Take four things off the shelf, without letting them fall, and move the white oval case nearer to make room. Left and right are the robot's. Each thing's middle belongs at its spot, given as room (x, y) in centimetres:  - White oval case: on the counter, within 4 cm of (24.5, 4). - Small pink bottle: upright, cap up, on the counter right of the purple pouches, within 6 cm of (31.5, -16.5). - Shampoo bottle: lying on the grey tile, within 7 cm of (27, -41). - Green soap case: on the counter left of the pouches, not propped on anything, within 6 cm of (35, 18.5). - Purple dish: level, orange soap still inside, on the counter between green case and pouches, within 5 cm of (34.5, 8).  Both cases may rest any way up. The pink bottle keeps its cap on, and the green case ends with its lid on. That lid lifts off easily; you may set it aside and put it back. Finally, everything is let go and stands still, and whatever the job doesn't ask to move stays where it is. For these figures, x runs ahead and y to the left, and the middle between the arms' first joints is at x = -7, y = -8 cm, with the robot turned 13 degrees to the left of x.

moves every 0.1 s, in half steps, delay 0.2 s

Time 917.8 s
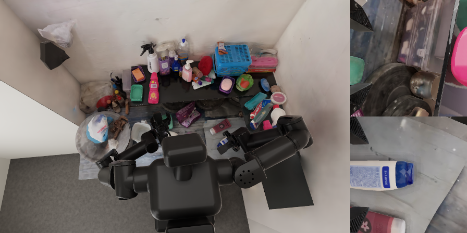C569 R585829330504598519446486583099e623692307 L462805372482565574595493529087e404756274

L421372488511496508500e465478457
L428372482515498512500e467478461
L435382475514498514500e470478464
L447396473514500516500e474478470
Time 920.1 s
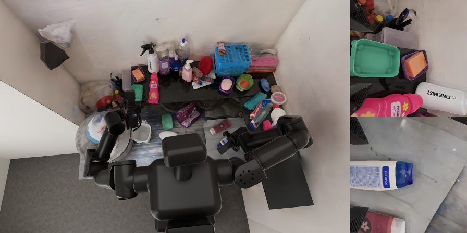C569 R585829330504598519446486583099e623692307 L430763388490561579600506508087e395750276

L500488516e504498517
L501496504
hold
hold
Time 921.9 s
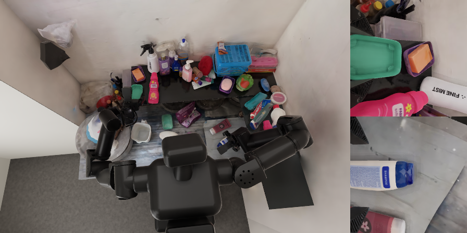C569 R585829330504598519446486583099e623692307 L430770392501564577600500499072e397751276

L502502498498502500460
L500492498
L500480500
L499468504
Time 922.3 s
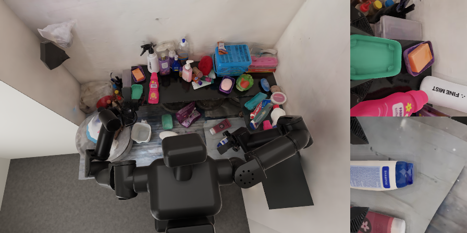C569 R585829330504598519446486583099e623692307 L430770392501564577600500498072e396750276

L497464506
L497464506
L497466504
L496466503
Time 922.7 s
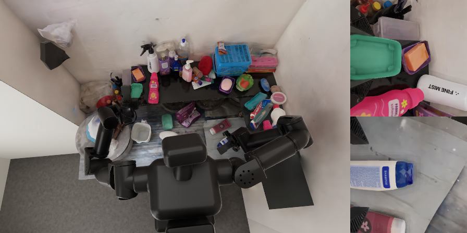C569 R585829330504598519446486583099e623692307 L431765391502565576600500498072e395749279

L496466503
L496478503
L497490504
hold
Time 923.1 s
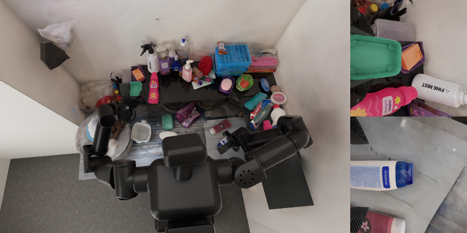C569 R585829330504598519446486583099e623692307 L431759392502565576600500498072e395747282

Le492494497
Le492494497
hold
hold
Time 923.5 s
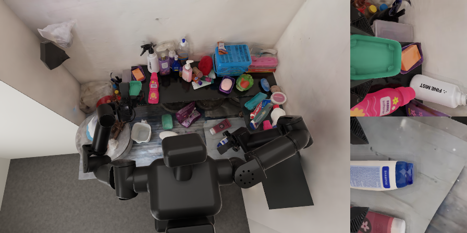C569 R585829330504598519446486583099e623692307 L430758392501564576600500499072e394746282

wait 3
L499504496502498502490e499502494
L498512486503494506490e494502481
L500528466503490510490e487502462
L507538444502486512490e481498447
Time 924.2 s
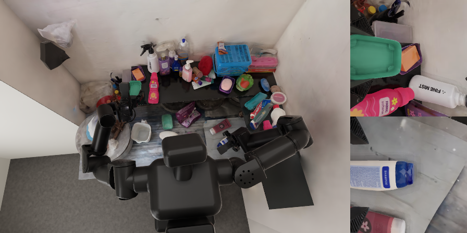C569 R585829330504598519446486583099e623692307 L430758392499563577600501500072e393746281

L518544424502486512490e478494437
L529544403503488510490e475490430
L539538388501488506490e475484428
L545532377498490500490e476478434
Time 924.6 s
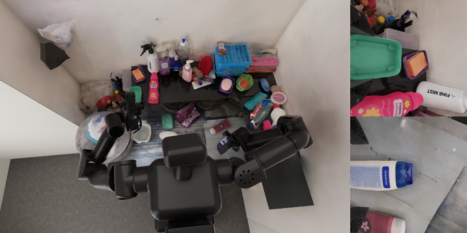C569 R585829330504598519446486583099e623692307 L431762381486559580599508511072e390745271

L547524377495494493490e478476439
L539518388493494491490e481476449
L528512411495494493490e487480462
L518508442495498495490e491486477
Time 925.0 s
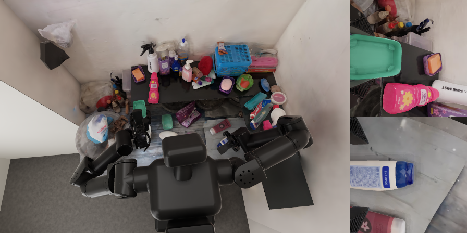C569 R585829330504598519446486583099e623692307 L439766359481559579598506520072e385741259

L508506473e495494489
L499502492
hold
hold
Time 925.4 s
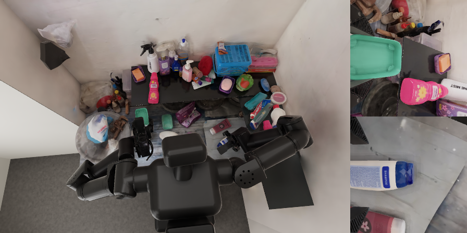C569 R585829330504598519446486583099e623692307 L443767350482561577598503521072e384739255

hold
L497506504500496500490e506508501
L494526515501490496490e516520504
L496552528499484494490e527534512
L502576533497480492490e538546521
L515588538499478492490e546554530
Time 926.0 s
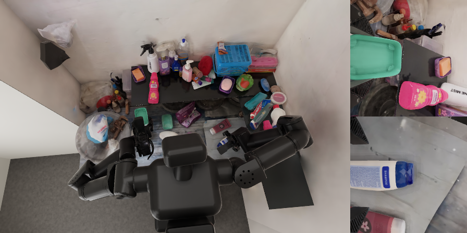C569 R585829330504598519446486583099e623692307 L441770351479561576597502526072e386741255

L531596538499480494490e556556538
L550594535501486496490e561554544
L565582531506492501490e560546546
L573570526508498503490e556540546
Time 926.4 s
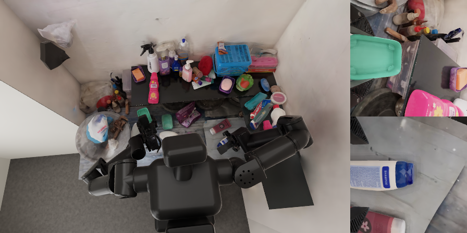C569 R585829330504598519446486583099e623692307 L444788359470563572592498540072e395751261

L574552520508504503490e551530543
L560532516508504503490e540520536
L541518511506504503490e525512524
L519506507e513506512
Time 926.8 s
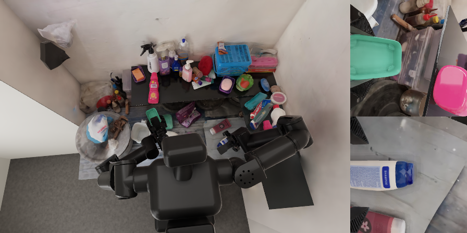C569 R585829330504598519446486583099e623692307 L457801363468558574591497542072e405758268

L506500503
hold
hold
hold
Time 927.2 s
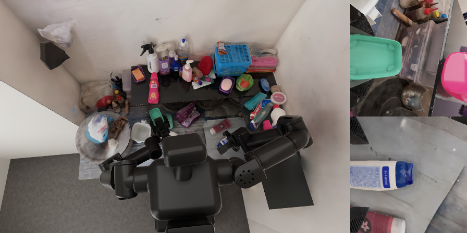C569 R585829330504598519446486583099e623692307 L460802364468557576591497541072e408760271

L501504508e506502503
L495514524502494500490e517508506
L482528546502486500490e535516513
L475540563502482500490e550522519
L468550570502476500490e564524521
L467562568500474498490e574524524
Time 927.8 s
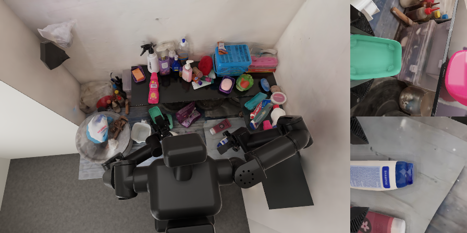C569 R585829330504598519446486583099e623692307 L458806370464556574589497545072e412762273

L468574558496474497490e579520525
L468580544492474497490e581516525
L476582529491476495490e582512523
L484578514489478494490e576506522
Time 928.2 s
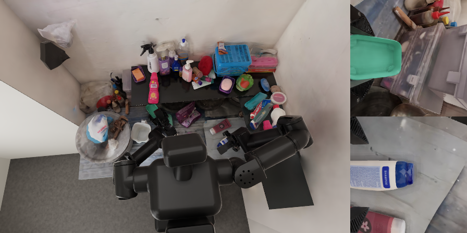C569 R585829330504598519446486583099e623692307 L452820382452557567580497560072e426766277

L492572499488482496490e564502519
L499556494490488497490e549500514
L501536494494492497490e531500508
L500512498e514500504
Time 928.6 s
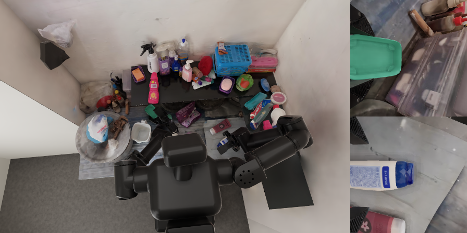C569 R585829330504598519446486583099e623692307 L449835385445563556571500570072e439767281

hold
hold
hold
hold
